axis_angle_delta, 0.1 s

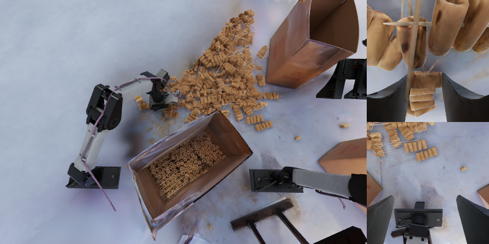R 274 -457 416, 46 2 -89, 0 -100 -2, 87. L 387 182 16, -10 -8 -99, -99 -9 10, 41. Camera 53 6 830, 28 1 -96, 2 -100 -1

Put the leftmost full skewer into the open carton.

right position: 0.0 0.0 0.0
left position: 0.1 -0.8 0.8; rotation: -0.54 -0.84 -0.10 0.2; gripper: 3.4
